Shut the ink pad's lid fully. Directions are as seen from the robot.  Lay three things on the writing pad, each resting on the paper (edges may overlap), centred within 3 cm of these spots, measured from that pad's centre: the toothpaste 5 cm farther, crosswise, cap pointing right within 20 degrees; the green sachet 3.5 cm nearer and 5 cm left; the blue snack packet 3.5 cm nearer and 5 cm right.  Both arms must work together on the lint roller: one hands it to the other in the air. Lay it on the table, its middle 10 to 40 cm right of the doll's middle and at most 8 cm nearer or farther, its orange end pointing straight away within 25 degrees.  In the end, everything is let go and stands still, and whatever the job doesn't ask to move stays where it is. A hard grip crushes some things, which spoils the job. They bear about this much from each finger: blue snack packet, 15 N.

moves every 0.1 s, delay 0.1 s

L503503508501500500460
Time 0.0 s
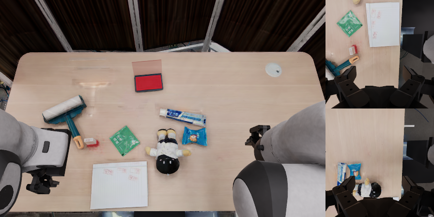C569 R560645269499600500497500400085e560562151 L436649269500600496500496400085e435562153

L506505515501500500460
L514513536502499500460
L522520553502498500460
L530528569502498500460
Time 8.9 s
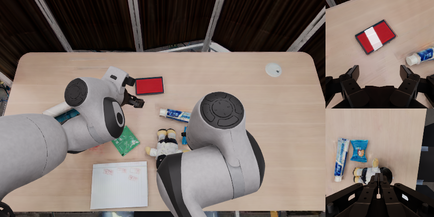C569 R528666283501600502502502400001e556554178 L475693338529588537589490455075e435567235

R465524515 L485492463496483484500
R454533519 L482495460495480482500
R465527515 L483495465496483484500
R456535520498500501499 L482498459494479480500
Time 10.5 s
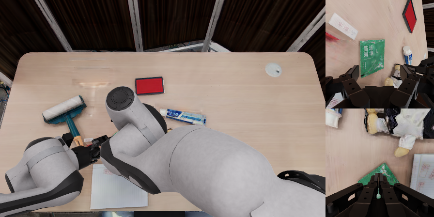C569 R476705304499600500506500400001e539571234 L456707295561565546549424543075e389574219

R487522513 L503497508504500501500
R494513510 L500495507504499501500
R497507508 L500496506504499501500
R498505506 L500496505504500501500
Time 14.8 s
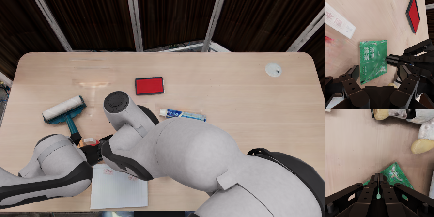C569 R473719307500600501507501400001e534580242 L460713298559565548550424542075e394576228

R497508502 L502506503
R497504502 L502505501
R497504502 L501503500
R498504501
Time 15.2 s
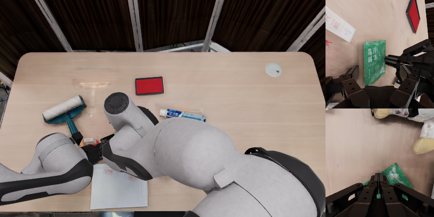C569 R473720307500600501506501400001e533581243 L460714299560564548550423541075e392578230

R499504501
R499503500 L498498499
R500503500 L498498499
R500503500 L498498499
R500503500 L498498499
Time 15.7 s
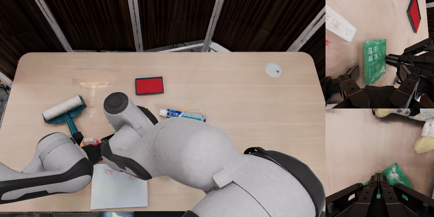C569 R473720308500600501506501400001e533581243 L461715299560564548550423541075e391579230

R500503500 L498498499
R500503500 L498498499
R500503500 L498499499
R500503500 L498498499500499500460
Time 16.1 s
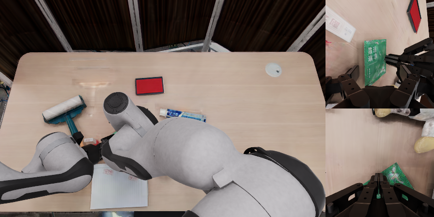C569 R473720308500600501506501400001e533581243 L461715299560565547550424541075e391579230

R500503500 L498498499500499500460
R500502500 L499497499500499500460
R500500500 L500497500500499500460
R500498499 L503495501501500499460
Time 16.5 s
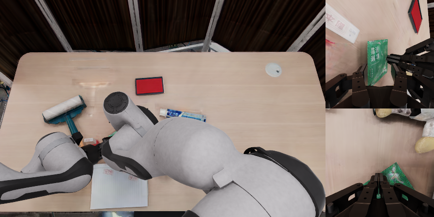C569 R473720308500600501506501400001e533581243 L459715299559565547550424542038e391579230

R499496496 L507494503502500499467
R499494494 L510491505502500498482
R499492491 L511490506502501498495
R499489490 L511489505502501498495
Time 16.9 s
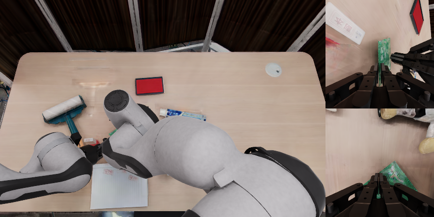C569 R473719310500600502506503400001e533581243 L459715299558566547550425543005e391579229

R499486490 L511488505502501498495
R502477491 L511485504
R505467493 L510482503
R514456497 L508473500
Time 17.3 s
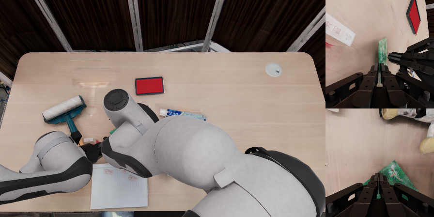C569 R473718311500600503506503400001e533581243 L460713300559565548550424541004e391578228

R523446500497501500499 L505466497
R538445505497503500540 L497461483499506500497
R549447507497504501540 L489459471499511501497e486482440
R561458507496506501540 L480471450499518501497e490478425
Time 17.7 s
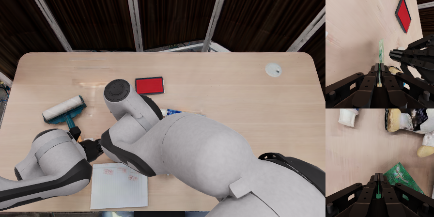C569 R478708315501600504503504400009e537577240 L461703300561564546551424540003e390575221

R569467505496507502540 L475483433499523499497
R574478503496508502540 L473496417498528497497e534462428
R576485503496509502529 L474503404497533496497e549460439
R572491502497509502517 L471509397495534496497
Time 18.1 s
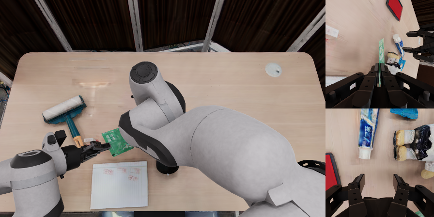C569 R497701323502600503494503400058e544572237 L454694289570561537556421525003e388569201

R567495502497509502500 L470512397495534497497
R555503500498507503500 L475518413495529496497
R544510499498506503500 L480522428498526495497
R526512494499503504500 L488529451499520496497
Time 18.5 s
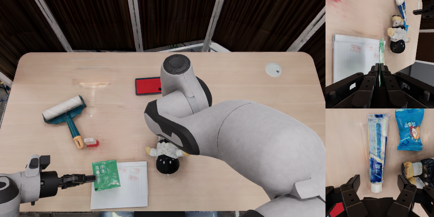C569 R518703328503600502483502401069e550572238 L444697262581557514556418510003e398562190

R511514492498501504500 L494533469500515497497e470518528
R501509491498499504500 L500531486500511498497e463523525
R497503491498499504500 L505528496501508498497
R497498492499499504500 L508521501501506498497
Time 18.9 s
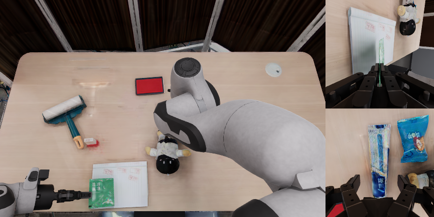C569 R523708328503600501480502402069e551573240 L440707251582557503557418505003e394564196

R497495493499499504500 L509516503502504496497
R498494493499499504500 L508509502502503496497
R498494492499499503500 L507506502501503496497
R499494493499499503500 L506503501501503497497
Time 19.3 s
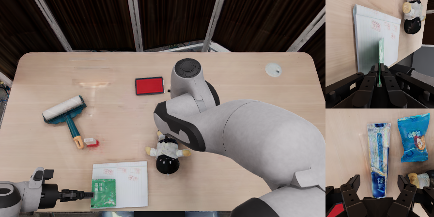C569 R522708328502600501480501402069e551573240 L441711251583556502556417503003e388568199

R500494493 L505503500501503498497
R500494494 L505502500501504498497
R501494495 L505502499501504498497
R501495496 L505502500500503498497
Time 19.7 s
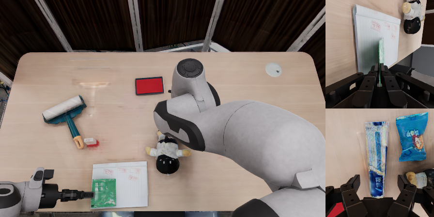C569 R522708327500600500481500402069e551573240 L441712251583556502556417502003e387569199

R501496498 L505501501
L503500502
hold
R499502501
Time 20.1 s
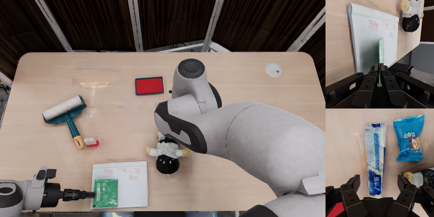C569 R522706326500600501481501402069e552572238 L442712251584554500554416500003e385571199

R499502501
R499502501
R499502501
R499502501
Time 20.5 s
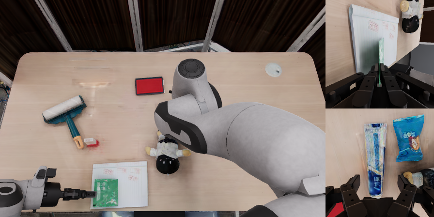C569 R522706326500600501481501402069e552571238 L442712252584554500554416501003e384571199

R499502501
R500502501
R500502501
R500502501
R500502501
R500502501
R500502501
R500502501
R499502501
R499501501
R499501502
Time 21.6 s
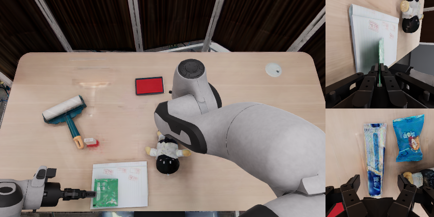C569 R522707325500600500481500402069e552572238 L442712252584554500554416501003e384571199

R499500502
R499500502
R499500502
R499500502
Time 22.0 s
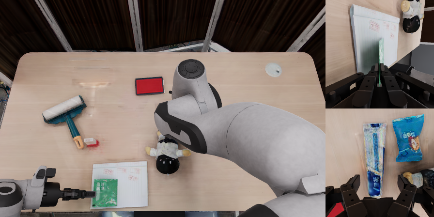C569 R522707325500600500481500402069e552572239 L442712252584555500555416501003e385571199

R499500502 L501500498
L502500498
L502500498
L501500498
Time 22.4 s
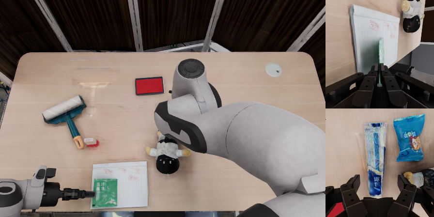C569 R522707326500600500481500402069e552572239 L442712252584555500555416501003e385571199

hold
hold
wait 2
R499501501 L500500500500500500525
R499503502 L500500500500500500525
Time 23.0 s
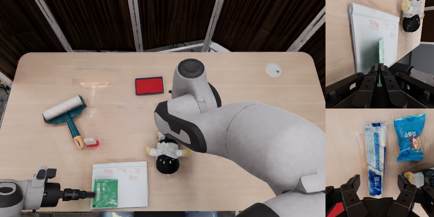C569 R522707326500600500481500402069e552572239 L442712251584555500555416501003e385571199

R497510504 L496500500500500500525
R495516506 L492500500500500500513
R495524506 L482498500
R497530506 L472496501
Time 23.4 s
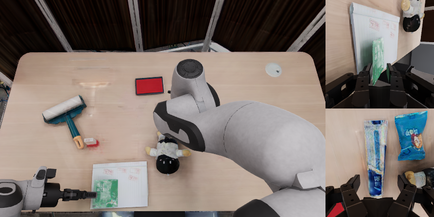C569 R521709326499600500482500402069e551573240 L442712251584555500555416501028e385571199

R500530505 L471478506500499501500
R502527504 L474462512499499503500
R504518504 L475461531494497512537e586456518
R504510504 L474467548489495521537e598459532
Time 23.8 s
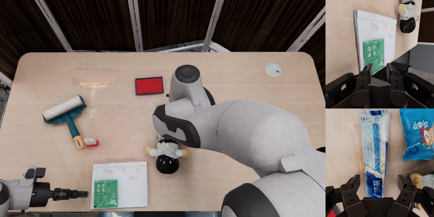C569 R520718326498600499482499402069e550578245 L435706253584554501554416502028e391567198

R504503504 L472480564484494529536
R504500504 L472487575483494533524
R504499504502500498460 L472491586484491534512
R504499503501500498460 L472494592487489533500
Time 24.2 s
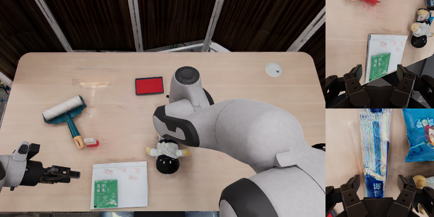C569 R520720327498600499482499402068e550579246 L426700268567574494574435519065e411558205

R504499503501500498460 L472497592489487531500
R504499502501500498460 L473501592491485528500
R504500501501500497461 L477507589493485524500
R504500501501500498461 L481513587494485522500e466532554
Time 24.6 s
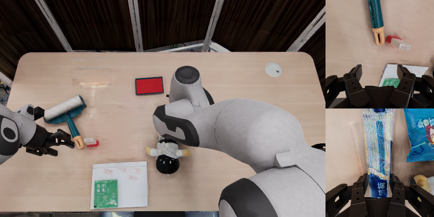C569 R520719327498600500482499402039e550579246 L415697291532594488590474535065e414559212

R503500501501500498461 L485523579496486518500e470536558
R503500500 L487530571496488516500
R503500500 L493533551496492510500
R502500499 L497533533497495504500
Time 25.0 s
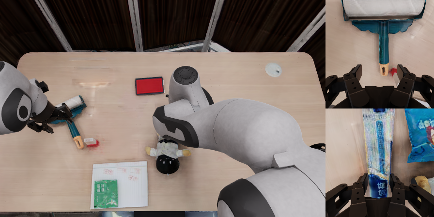C569 R520719328500600500482500402039e550579246 L409699312510599487588497548065e409566224

R502497503 L500527519498497500500
R501494507 L500520511
R500483513 L501514508
R499472519 L502511508
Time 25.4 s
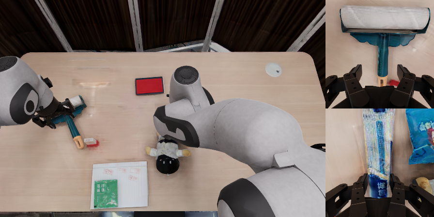C569 R521719329500600501481501402039e550579246 L408704317508599485586501551065e406570231

R497458516 L504510508
R497448510499497500490 L505510507
R489446493498482501490 L504509506
R480447477498466501490 L502506504
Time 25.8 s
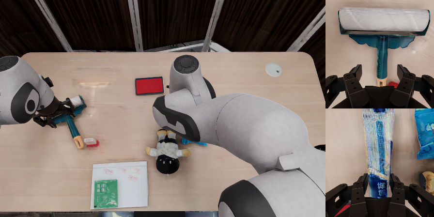C569 R521711334501600502482502402039e550578245 L408705318508599485586501551065e406572232

R472457464498453501490 L500503502
R470468455498446501490
R472479450498443500490 L499497500
R474485449498442500490 L499497499
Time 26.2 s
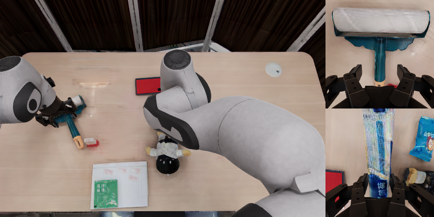C569 R512702329500600502525502403039e550572239 L409707319509598485586500551065e404573234

R476488450498441500490 L500497499
R476489452499441500490 L500497498
R476489454500441500490 L500497498
R476489455501441501490 L500497498
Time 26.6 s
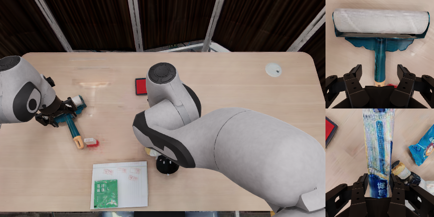C569 R503701317500600499574499432039e550569235 L408707319509598485586500551065e404573234

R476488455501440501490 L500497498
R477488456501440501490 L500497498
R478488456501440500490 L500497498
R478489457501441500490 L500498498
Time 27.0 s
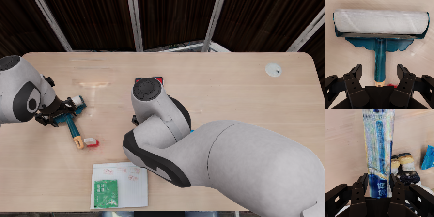C569 R494701306499600499599501485039e549567232 L408707319509598485586500551065e405573234

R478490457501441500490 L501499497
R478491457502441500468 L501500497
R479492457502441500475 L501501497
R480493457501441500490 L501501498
